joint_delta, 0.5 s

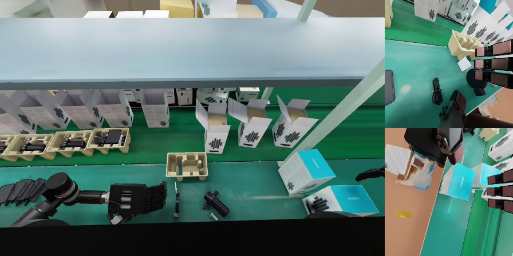R joints 12 8 -104 -84 81 -82 7, 235 -690 323, 26 85 -46, 77 -47 -44, 100, tips -34 87 164, 25 194 214, 20 220 190, 21 239 159. L joints 66 59 130 77 47 68 131, 320 189 118, -51 -48 -71, -65 76 -4, 77, tips -25 -97 159, -11 -177 185, -16 -200 160, -15 -218 130. Torso joints 34. Base. Camera 114 -1 938, 61 -2 -79, -3 -100 1

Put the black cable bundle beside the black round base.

R500500500500500500500499t499500500i500500500m500500500r500500500 L497486503502507505498499t500500500i500499500r501499500 B500500500
